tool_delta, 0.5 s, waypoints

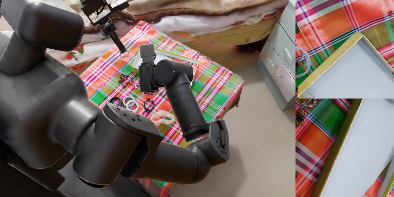R 38 908 598, 15 88 46, 98 -18 2, 36. L -119 931 820, 41 90 -16, 37 -33 -87, 3. Camera 990, 0 86 51, 100 0 0

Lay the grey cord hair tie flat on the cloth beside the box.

R486524514506492502498 L494448499504505489497
